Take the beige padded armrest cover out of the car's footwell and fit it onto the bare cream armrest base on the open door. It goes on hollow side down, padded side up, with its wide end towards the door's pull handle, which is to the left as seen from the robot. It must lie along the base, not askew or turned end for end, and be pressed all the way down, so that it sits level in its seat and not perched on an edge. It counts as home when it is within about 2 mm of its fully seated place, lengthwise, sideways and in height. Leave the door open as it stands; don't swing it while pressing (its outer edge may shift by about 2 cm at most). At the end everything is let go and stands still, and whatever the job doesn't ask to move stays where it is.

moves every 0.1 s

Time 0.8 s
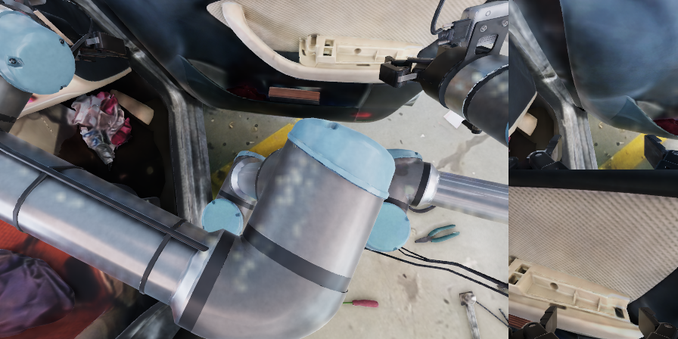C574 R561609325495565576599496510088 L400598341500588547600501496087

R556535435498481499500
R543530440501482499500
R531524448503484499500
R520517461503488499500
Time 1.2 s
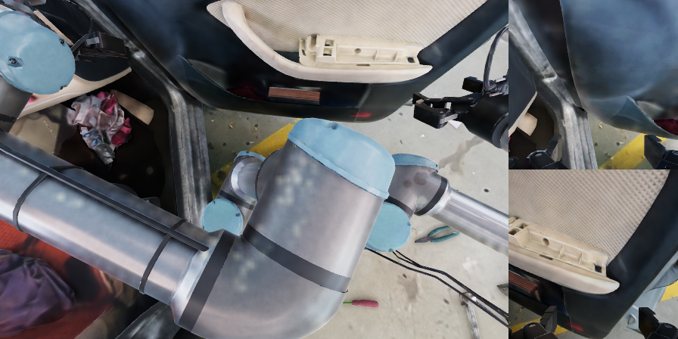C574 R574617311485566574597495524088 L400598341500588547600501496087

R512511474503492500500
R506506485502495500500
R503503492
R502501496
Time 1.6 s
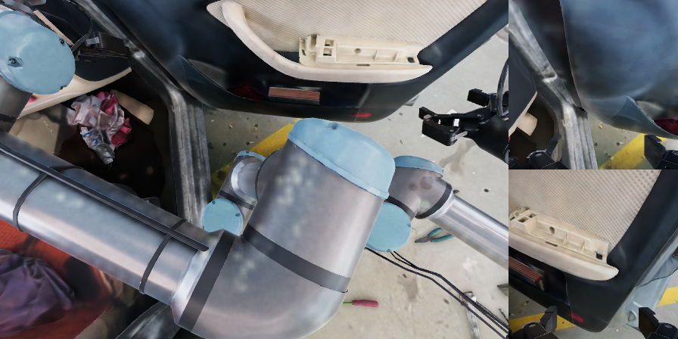C574 R576619306481564574595494530088 L400598341500588547600501496087

R501501498
hold
hold
hold
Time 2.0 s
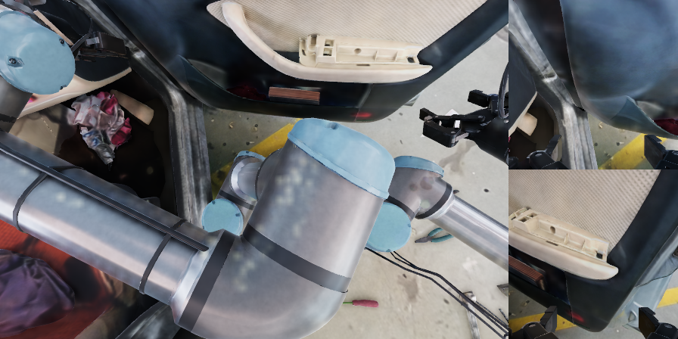C574 R576619306480564574595494530088 L400598341500588547600501496087

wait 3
L498501500
L494506502500499500500
L486513504500497500500
L477522506501495500500
L467531508501493501500
L459541509501492501500
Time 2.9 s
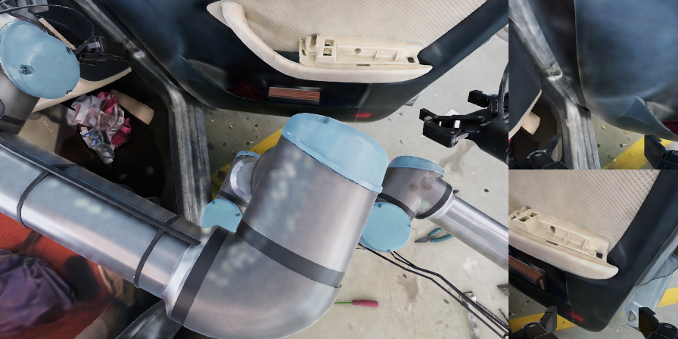C574 R576619306480564574595494530088 L395602343499588547600502500087

L452550510502490501500
L447559510502488501500
L444567508503487501500
L443574506503485501500
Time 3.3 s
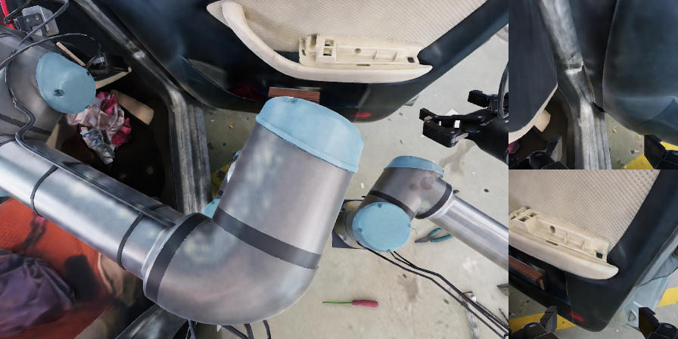C574 R576619306480564574595494530088 L382616345493587549600503509087

L444580502503484502500
L446585498503483502500
L451588494504482502500
L456590490504482502500
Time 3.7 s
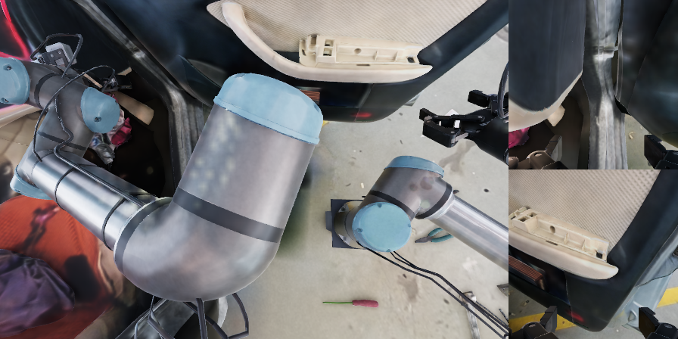C574 R576619306480564574595494530088 L369636345485586549597504523087

L463590486505481501500
L471588482505481501500
L479585478505481501500
L487580475505481502500
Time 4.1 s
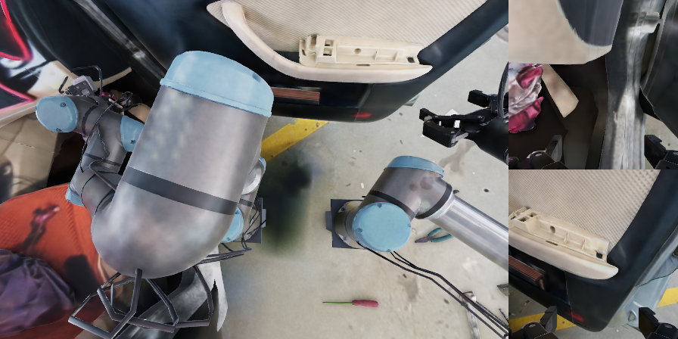C574 R576619306480564574595494530088 L361657341476583550593504538087

L495575473506482502500
L502568472506482502500
L508561471506482502500
L513553471506483502500
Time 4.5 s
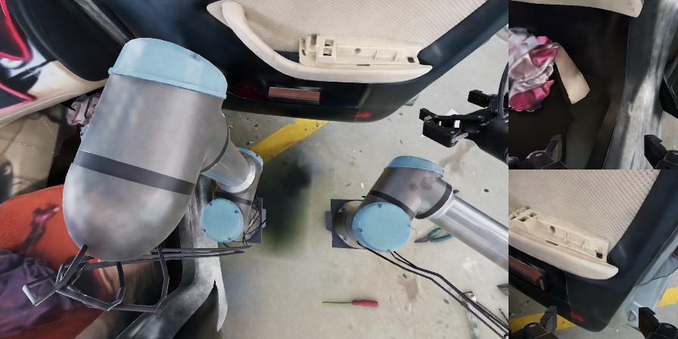C574 R576619306480564574595494530088 L361674334467580550586503551087

L517545472506484502500
L520537473505485501500
L521530475505487501500
L521523477504488501500
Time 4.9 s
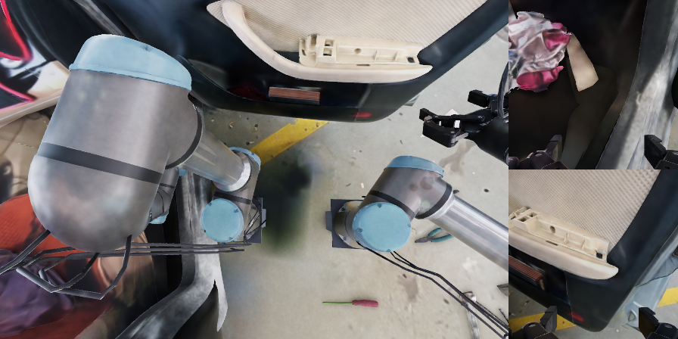C574 R576619306480564574595494530088 L365684328460578549579502562087

L520518480504489501500
L518513483504491501500
L515509486503493501500
L511506490502495501500
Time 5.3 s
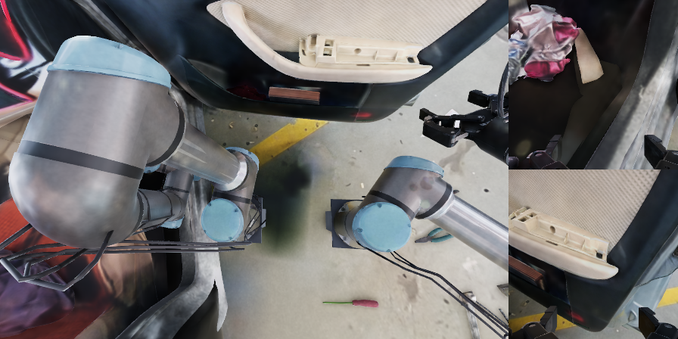C574 R576619306480564574595494530088 L370687324456576548573501568087

L507504494501497500500
L504502497
L502501498
hold
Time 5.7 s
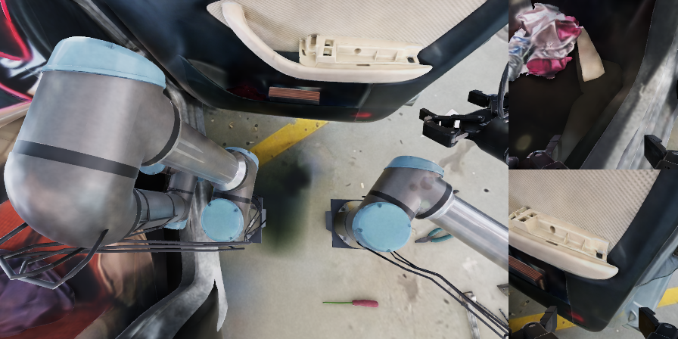C574 R576619306480564574595494530088 L371688323455576547572500569087

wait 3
L496500502
L484502506500499500500
L465504514499498501500
L444509524498497501500
L423514536497496502500
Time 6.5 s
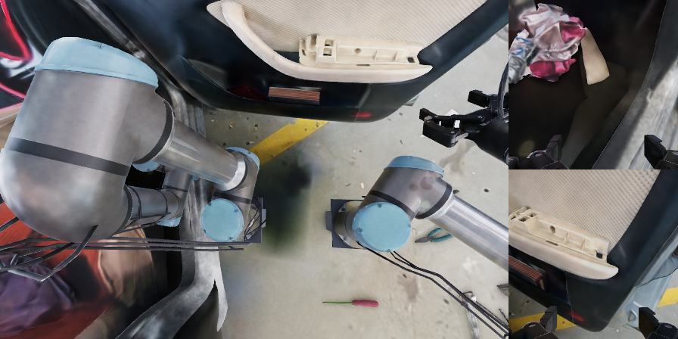C574 R576619306480564574595494530088 L364689325454576546571501570087

L407521550497495502500
L396529564497494503500
L418525554498495502500
L417531564498495503500
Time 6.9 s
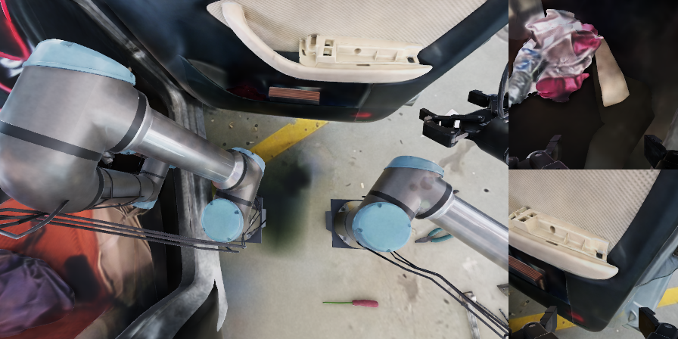C574 R576619306480564574595494530088 L341694337450576542568504574087

L418538574498494503500
L416547587499494504500
L435540571499495503500
L440545577500495504500
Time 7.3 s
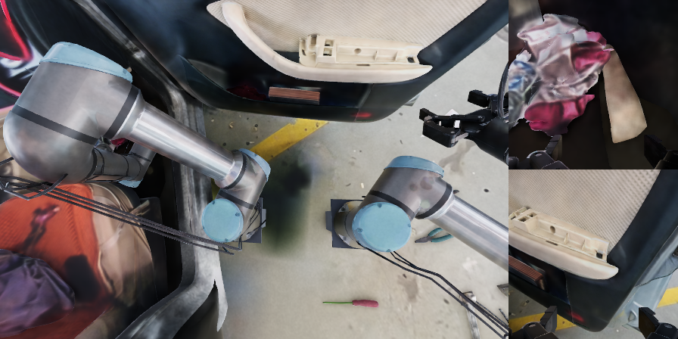C574 R576619306480564574595494530088 L322703354446575538564507577087

L448548579500495504500
L454551583501494504500
L461551581501495504500
L471546571501495503500
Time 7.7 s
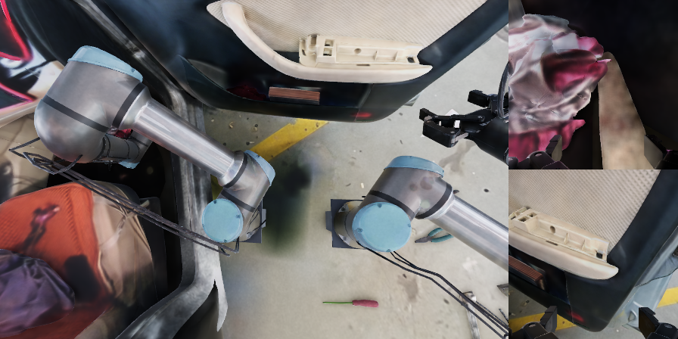C574 R576619306480564574595494530088 L309714372442573536560508580087

L481537554501497503500
L489525535
L494516521
L498509511
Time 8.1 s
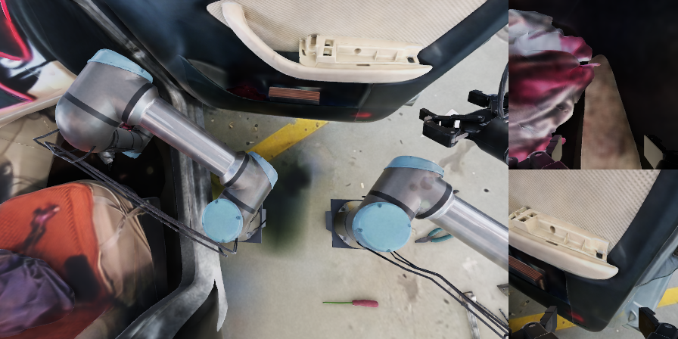C574 R576619306480564574595494530088 L305721382440572535558509581087

L499505506
L500503503
L500502502
L501502501
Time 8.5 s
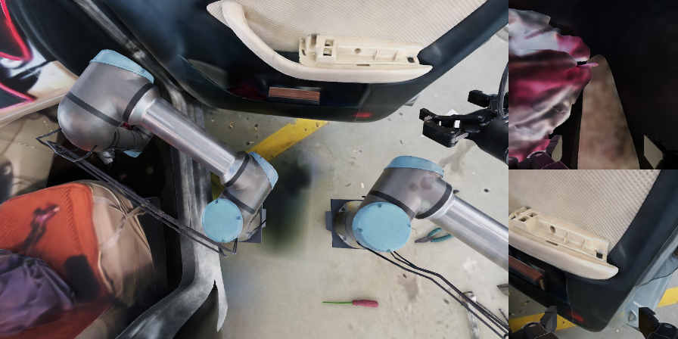C574 R576619306480564574595494530088 L305722383440572535558509581087

hold
hold
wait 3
L496503503
L493506506
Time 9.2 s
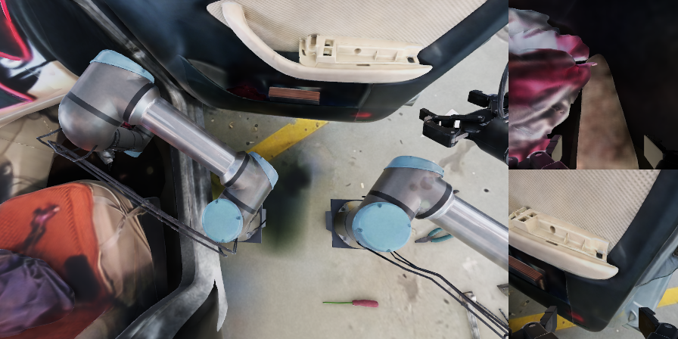C574 R576619306480564574595494530088 L305722383440571535558509581087

L489509509
L488511511499499500500
L488511511
L488510510
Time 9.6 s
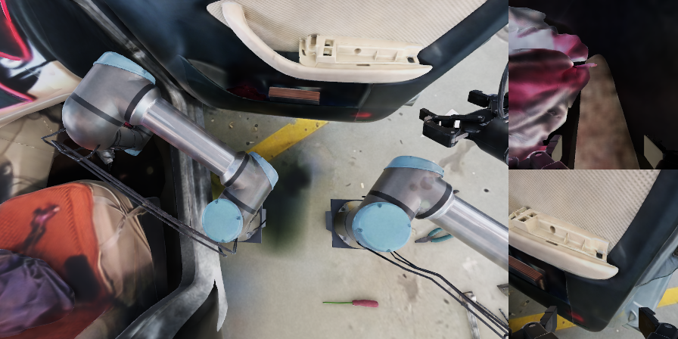C574 R576619306480564574595494530088 L303725386439572535558510581087

L489510509
L490509508499500501500
L491508508
L492507507
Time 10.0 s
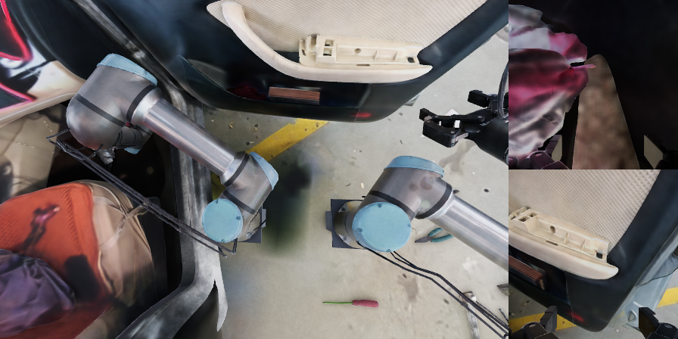C574 R576619306480564574595494530088 L300727387439571534557510581087

L493507506
L494507505
L495507504
L496506503
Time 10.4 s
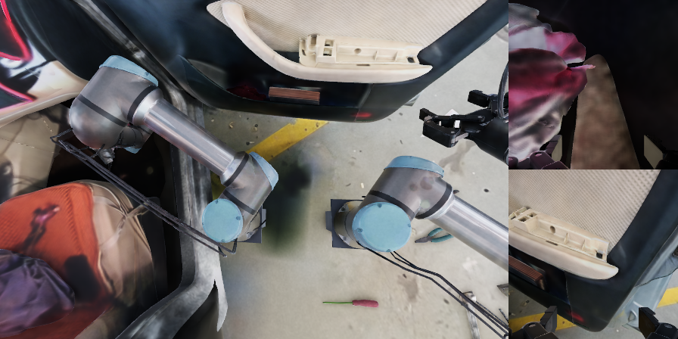C574 R576619306480564574595494530088 L299728389439571534558511581087

L496506503
L497505503
L497505502
L497505502
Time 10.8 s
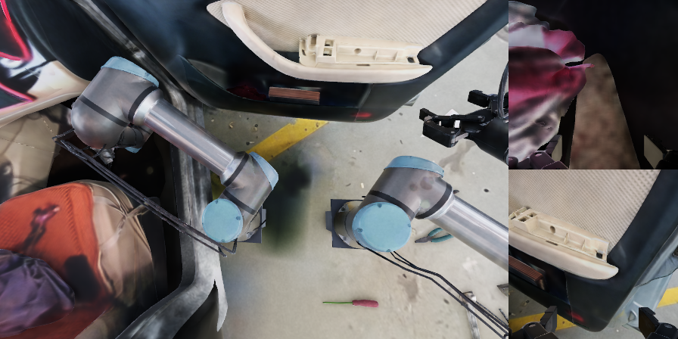C574 R576619306480564574595494530088 L298730389439571534558511581087

L497504502
L497504502
L498504502
L498504502
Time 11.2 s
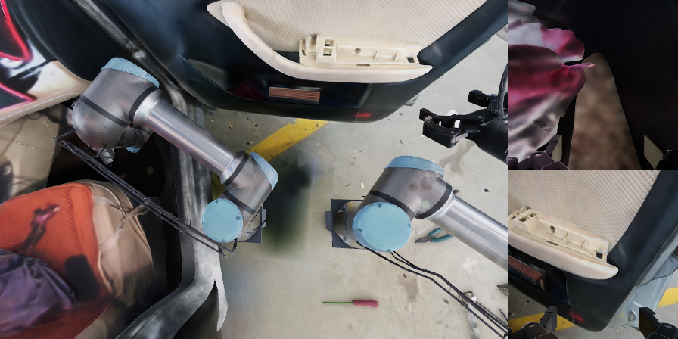C574 R576619306480564574595494530088 L297730390439571534558511581087

L498504501
L498504501
L497504501
L497504501
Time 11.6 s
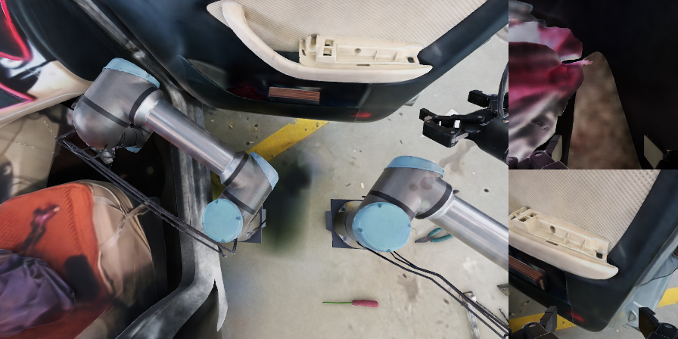C574 R576619306480564574595494530088 L297731390439571534558511581087

L497504501
L498503501
L498503501
L499502501
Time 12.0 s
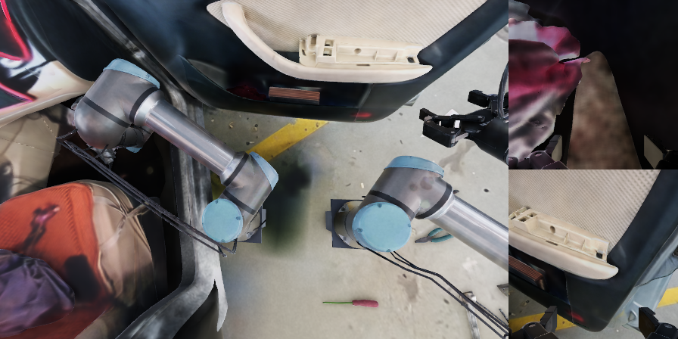C574 R576619306480564574595494530088 L296732390439571534558511581087

hold
hold
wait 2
L499500500500500500462
L499500500500500500462
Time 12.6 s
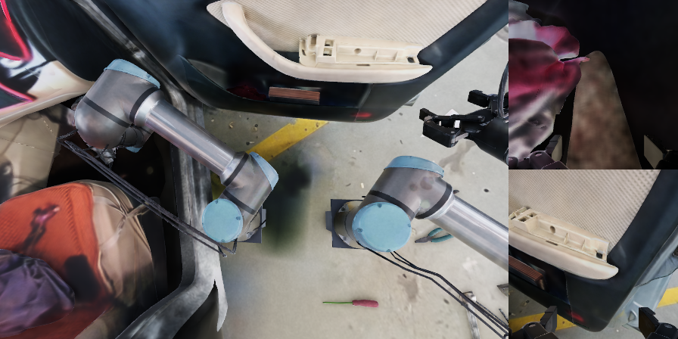C574 R576619306480564574595494530088 L296732391439571534558511581087

L500500500500500500462
hold
L500500499500500500477
L500500499500500500479
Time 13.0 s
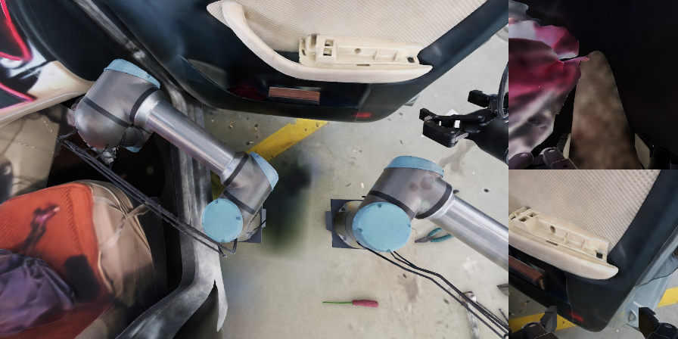C574 R576619306480564574595494530088 L296732390439571534558511581072

L500500499500500500479
L500500499500500500479
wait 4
L502494500500503500490
L505489499500507500490
L510487498500510500490
L514485498500513500490
L517485497501514501490
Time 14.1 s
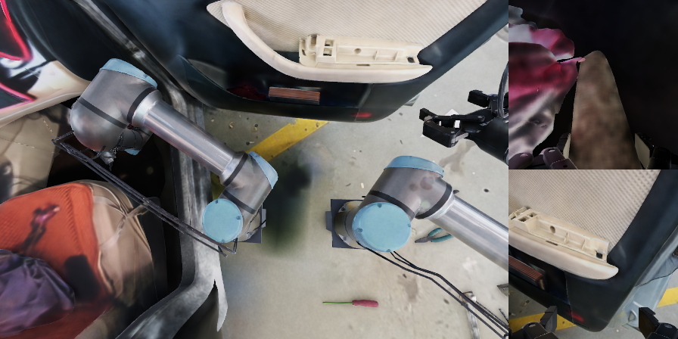C574 R576619306480564574595494530088 L298731390442572538563511577072

L517487497501513501490
L519489496501512501490
L520490495501510501490
L521491494501509501490
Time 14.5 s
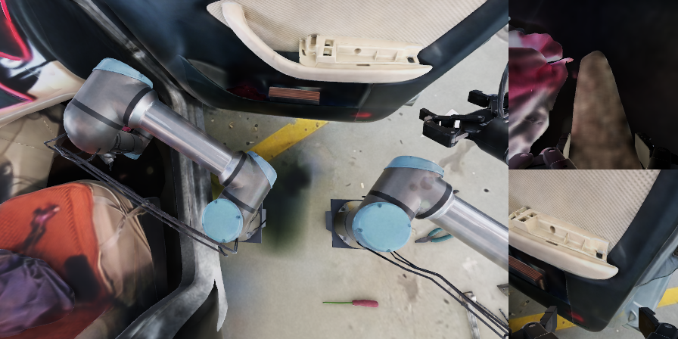C574 R576619306480564574595494530088 L303729388446571544571511570072

L521492493500509501490
L521493493500508501490
L520494493500507500490
L517494494501506500490
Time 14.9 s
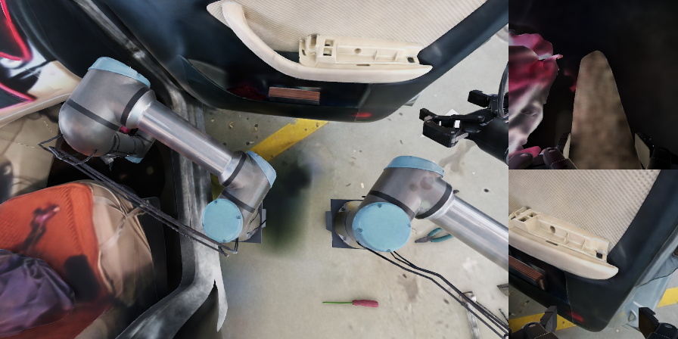C574 R576619306480564574595494530088 L308728387449571548575511565072

L515494495501505500490
L513494495501504501490
L512494495501503501490
L511494496
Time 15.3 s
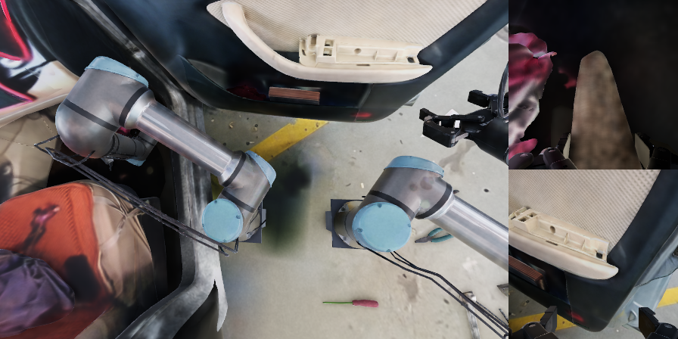C574 R576619306480564574595494530088 L312727385450571550578511562072

L510494496500502501490
L509494497
L508494497500502500490
L507494497
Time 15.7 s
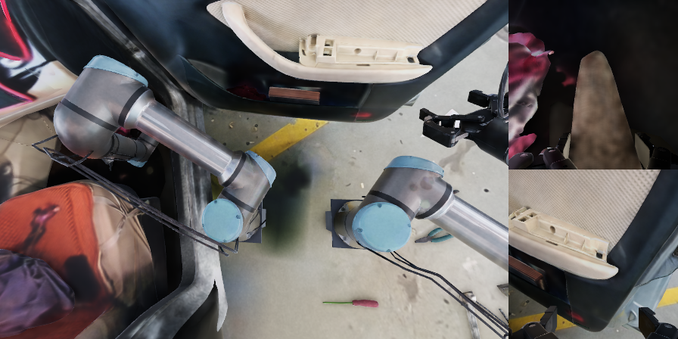C574 R576619306480564574595494530088 L314726384451571550578511561072

L507494498
L506495498
L505495498501501501490
L505495499
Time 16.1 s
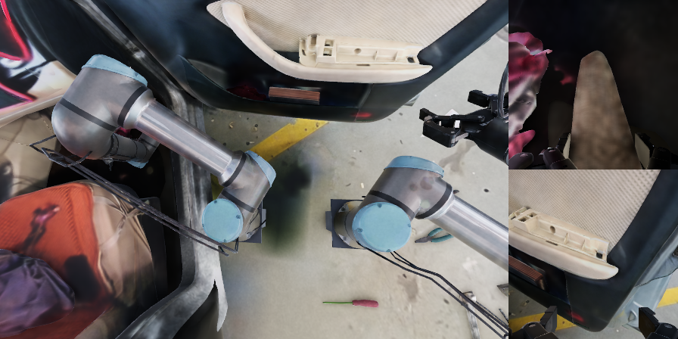C574 R576619306480564574595494530088 L316726383452571551579511560072

L504495499
L503496499
L503496499501501501490
L503496500
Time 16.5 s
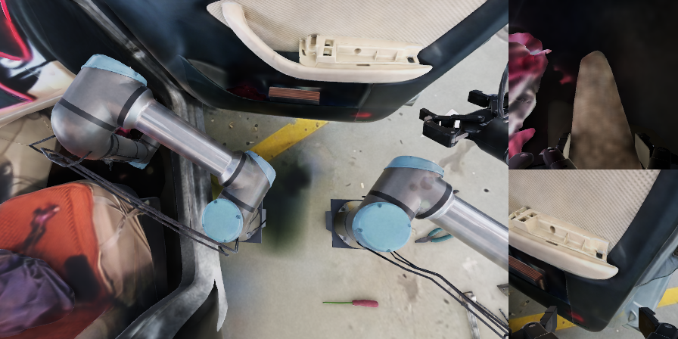C574 R576619306480564574595494530088 L317725383452571551579511560072

L503496500
L503496500
L503496500500501500490
L503496499
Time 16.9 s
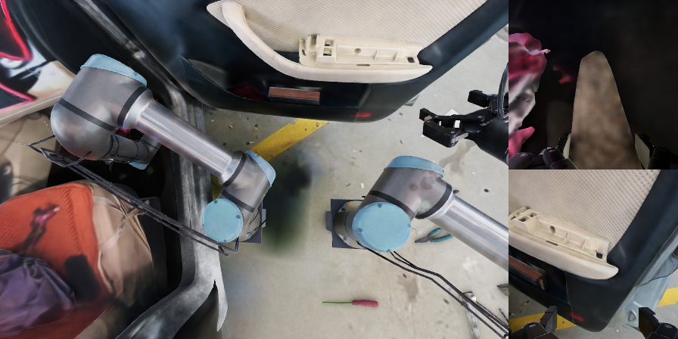C574 R576619306480564574595494530088 L318725382452571552580511560072

L503496499
L503496499
L503496500
L502497500
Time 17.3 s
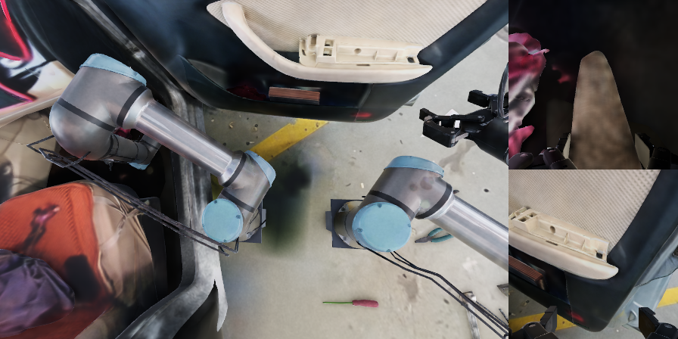C574 R576619306480564574595494530088 L319725382452571552580511559072

L501497501
L500497501
L500497501
L499497501
L499497501
L499498501
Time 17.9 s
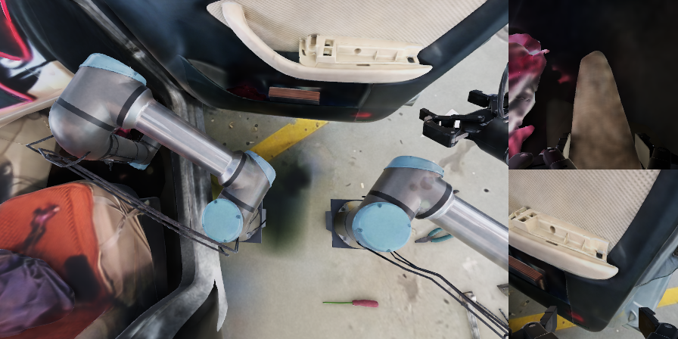C574 R576619306480564574595494530088 L319724382452571552580511559072

hold
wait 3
L500498498499501500490
L499494491497502500490
L499486480494504499490
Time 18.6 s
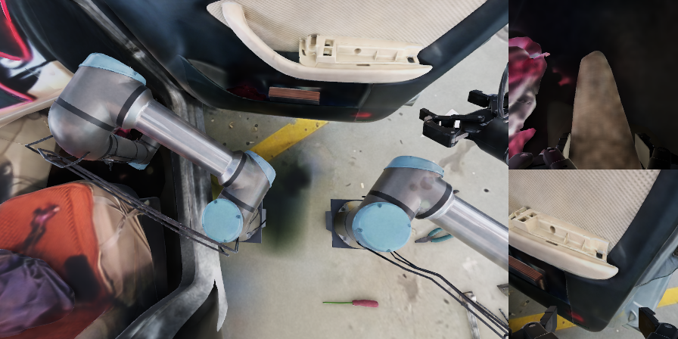C574 R576619306480564574595494530088 L319723382452571552580511558072

L500477465490507499490
L503468450486509498490
L508460434483512496490
L517454420481515495490
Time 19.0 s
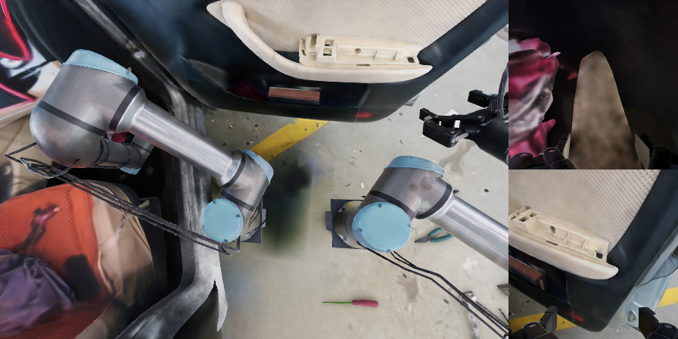C574 R576619306480564574595494530088 L319716371457577547584516551072

L530451409479517493490
L545450400479520492490
L561451395480522490490
L553464418485517492490
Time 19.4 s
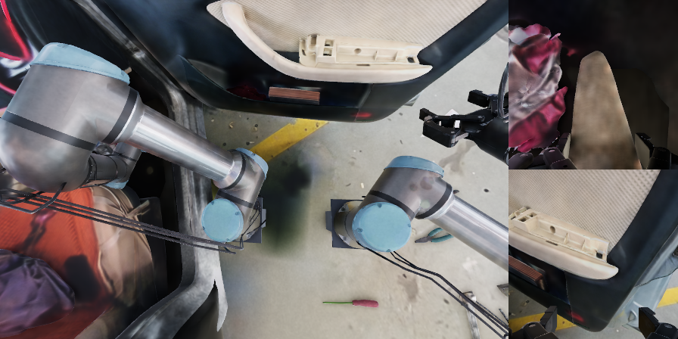C574 R576619306480564574595494530088 L328703348469587539592518534072

L565468418487519490490
L578473419489520489490
L594475416490522487490
L578482434493517490490
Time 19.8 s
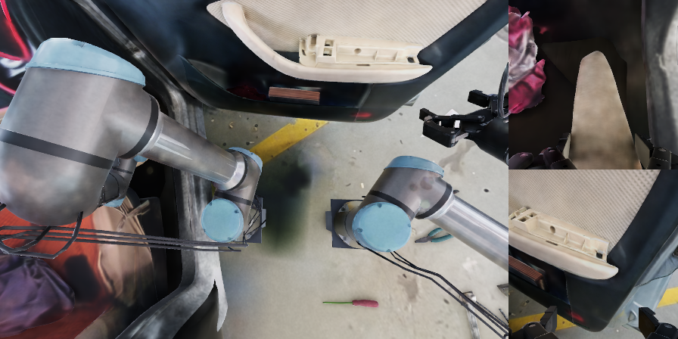C574 R576619306480564574595494530088 L346695329482592534598512517072

L588486437495518489490
L593491443496518489490
L602495445498519488490
L606499451499519488490
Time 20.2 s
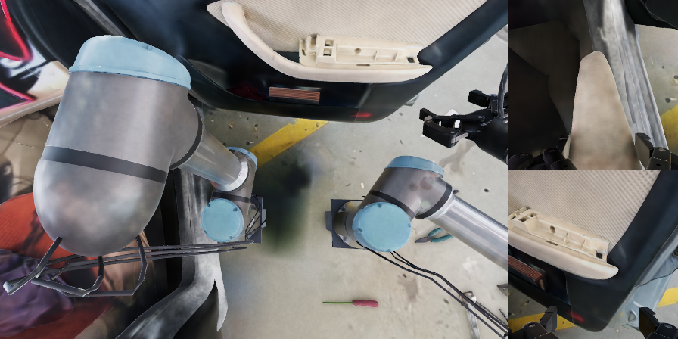C574 R576619306480564574595494530088 L367692315496594532600504502072

L602503458501518489490
L591506468502516490490
L576508476503513492490
L556507484503509494490
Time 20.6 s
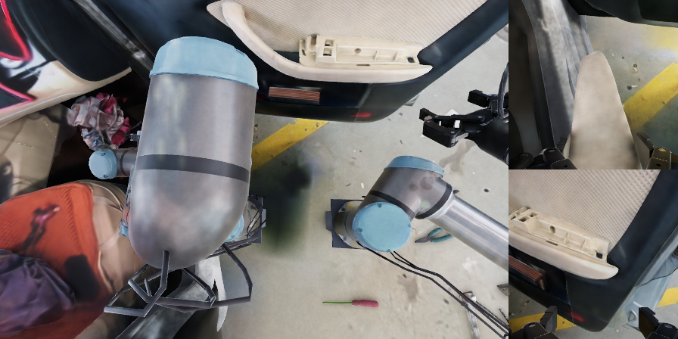C574 R576619306480564574595494530088 L389693307508594533599496488072

L537506491502506496490
L522504495501503497490
L512503498
L507502499
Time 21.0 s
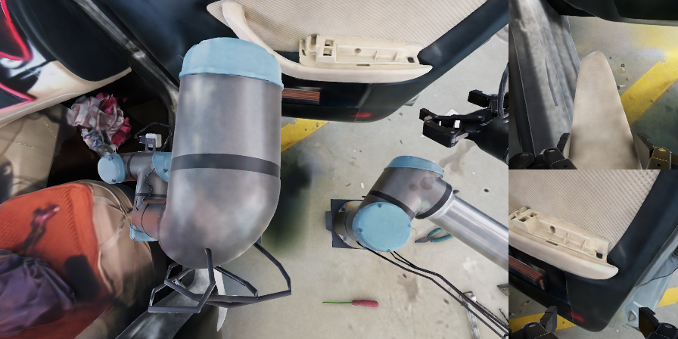C574 R576619306480564574595494530088 L396693306511593534599494484072

L504502499
L503501499
L502501499
hold
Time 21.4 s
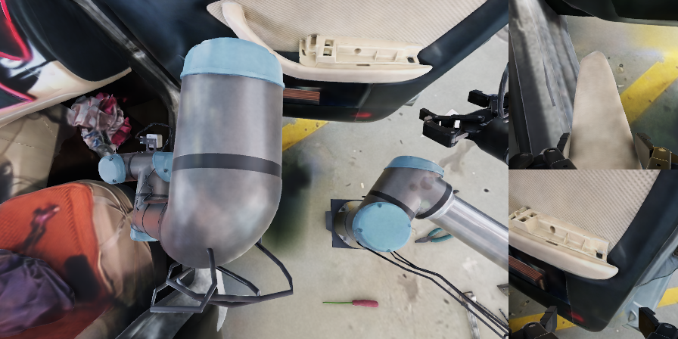C574 R576619306480564574595494530088 L397694305512593534599493484072

hold
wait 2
L501499502500502501490
L506495505499508502490
L513490511499516505490
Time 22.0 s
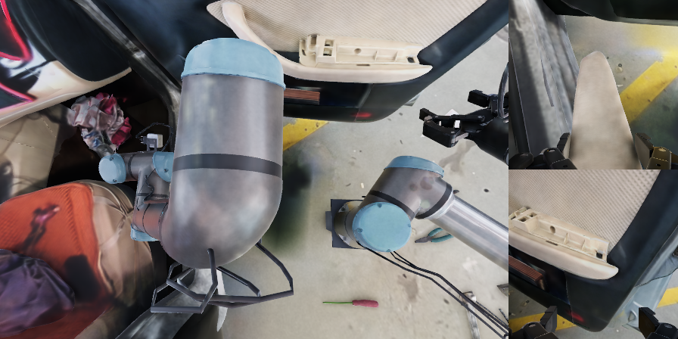C574 R576619306480564574595494530088 L397694306512593534598494482072

L523482517498526508490
L533474523498537511490
L545466527498547514490
L556458529498556516490
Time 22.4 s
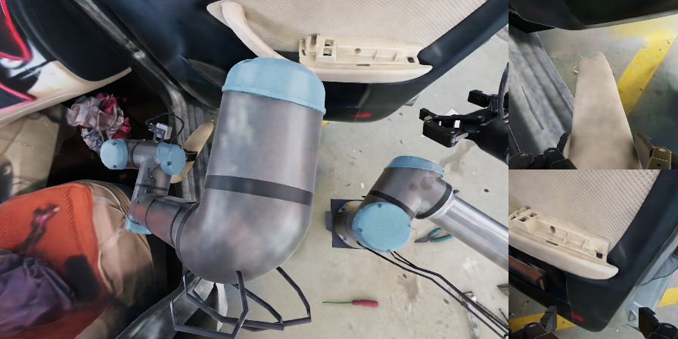C574 R576619306480564574595494530088 L405688311513595528590501456072

L568451529498564518490
L579445525499571520490
L588440519499576521490
L596436510500580522490
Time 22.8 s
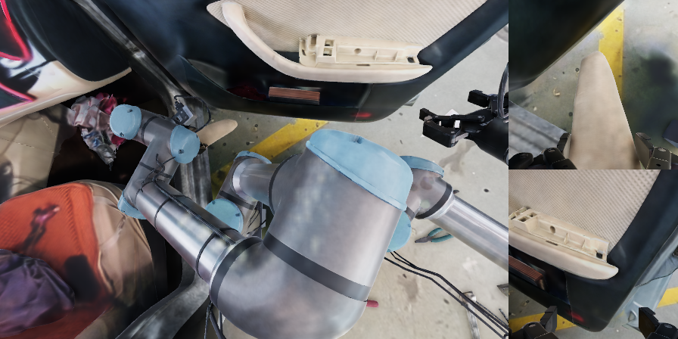C574 R576619306480564574595494530088 L422676318512597519551511415072

L600434500501582522490
L601433488502582522490
L599434477503581522490
L594436466503578521490
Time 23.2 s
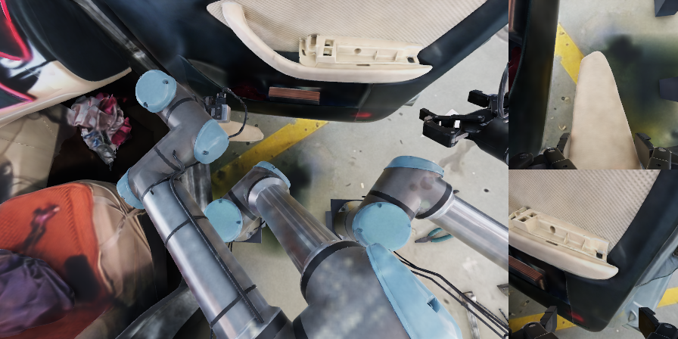C574 R576619306480564574595494530088 L446660317505599514483515403072

L585440458504574519490
L575445452504568518490
L563452450504561516490
L551459453503552514490
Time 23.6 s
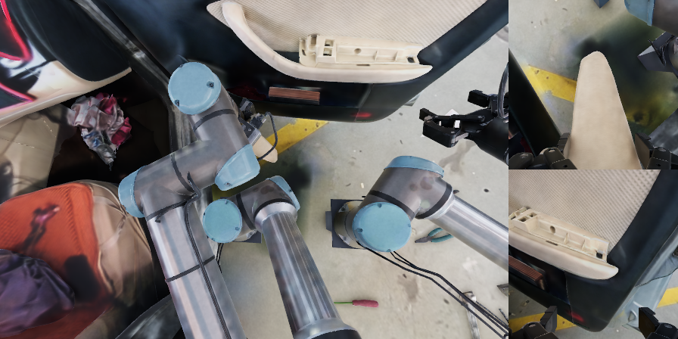C574 R576619306480564574595494530088 L465647307498599515431510429072

L538467459503542511490
L526476469502531508490
L516484479502520505490
L509491488501511503490
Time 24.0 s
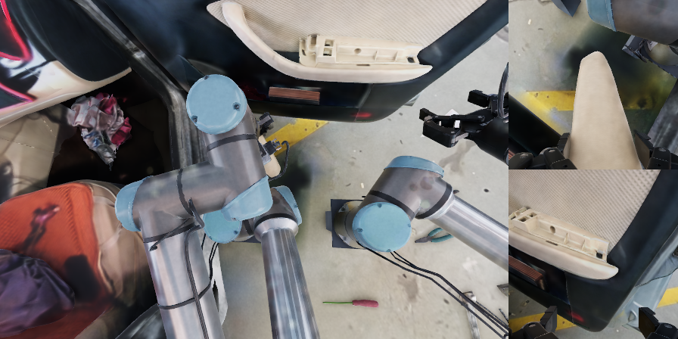C574 R576619306480564574595494530088 L473641299496598518413505452072

L505495494501506501490
L502497497
L501498499
L501498500
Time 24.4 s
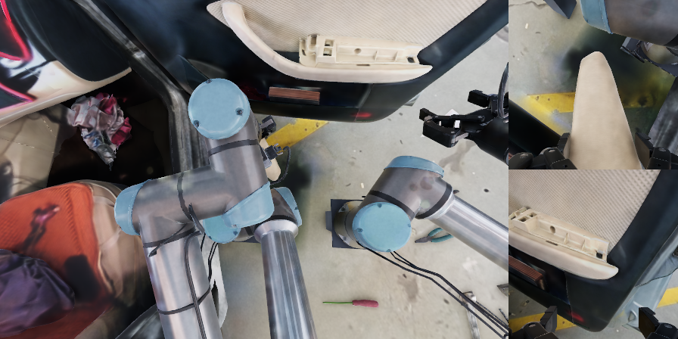C574 R576619306480564574595494530088 L474640298496598518411504455072

hold
hold
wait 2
L503499503500499499490
L511497510502497495490
